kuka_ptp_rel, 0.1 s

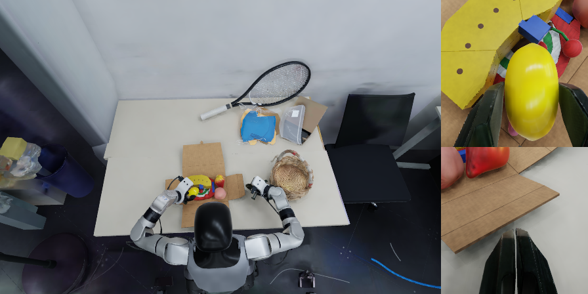R joints -25 -58 20 10 39 7 47, 311 -157 42, 48 72 -50, 84 -54 2, 0. L joints -42 64 -19 -22 -60 69 -17, 286 113 57, 38 -50 -78, -74 -67 7, 41. Camera -118 -13 1174, 50 -2 -86, -5 -100 -1

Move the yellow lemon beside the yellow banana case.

R: PTP_REL {A1 -0.52, A2 0.10, A3 0.53, A4 1.29, A5 -0.63, A6 -0.63, A7 1.13}
L: GRIP(27.6)
